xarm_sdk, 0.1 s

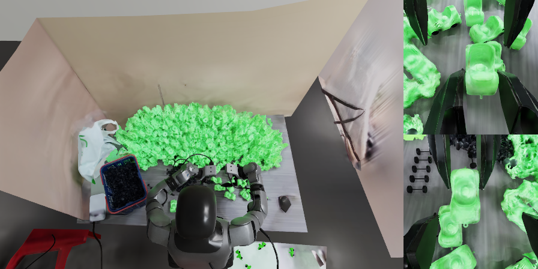R 295 -106 64, -2 78 -62, 100 2 -1, 80. L 280 -60 68, 0 -72 -70, -100 -3 3, 28. Camera -102 -5 1100, 53 1 -85, 3 -100 1
right.set_servo_cartesian([294.7, -105.5, 64.3, -179.4, -51.7, 90.7])
right.set_gripper_position(850)
left.set_servo_cartesian([280.1, -60.4, 67.5, 177.5, -45.8, -86.4])
left.set_gripper_position(302)

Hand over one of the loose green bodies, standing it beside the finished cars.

right.set_servo_cartesian([294.6, -105.7, 64.0, -179.5, -51.7, 90.7])
left.set_servo_cartesian([290.1, -68.3, 73.7, 179.1, -45.6, -87.8])
left.set_gripper_position(0)
